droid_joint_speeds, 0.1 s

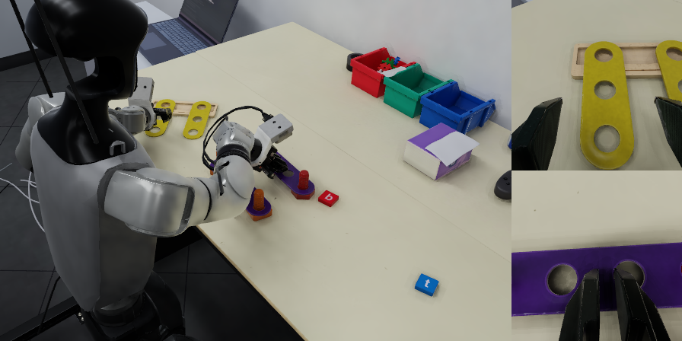R joints -67 6 47 44 80 17 -66, 394 40 27, 72 -9 -69, -15 -99 -3, 12. L joints 5 40 9 -21 -64 24 59, 268 368 50, 63 64 -44, 71 -71 -1, 71. Camera -188 -595 708, 49 61 -63, 78 -63 0

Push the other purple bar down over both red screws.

[-0.05, 0.02, 0.00, 0.08, 0.01, 0.04, 0.04, 0.94, 0.00, 0.00, 0.00, 0.00, 0.00, 0.00, 0.00, 0.14]
